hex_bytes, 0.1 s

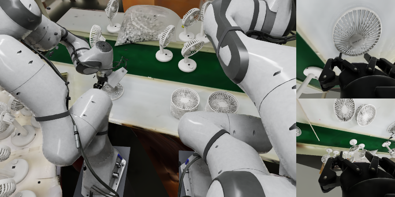R 273 450 603, 3 88 48, -100 -1 8, 89. L -301 842 734, -25 96 14, -47 0 -88, 89. Camera 843, -4 79 61, 100 5 0

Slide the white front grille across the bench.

80080080080080080000186882A7E080C805826004
